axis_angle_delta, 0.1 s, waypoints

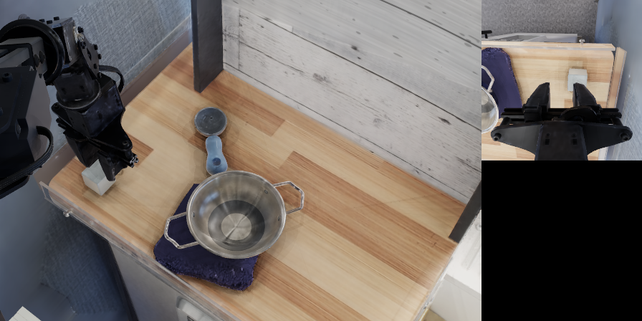R 228 177 59, -1 -12 -99, -1 99 -12, 25. Camera 10 -149 621, 44 32 -84, 58 -81 0

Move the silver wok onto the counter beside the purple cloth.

position: 2.2 -4.2 1.7; rotation: -0.97 -0.04 -0.24 7.7; gripper: 2.4
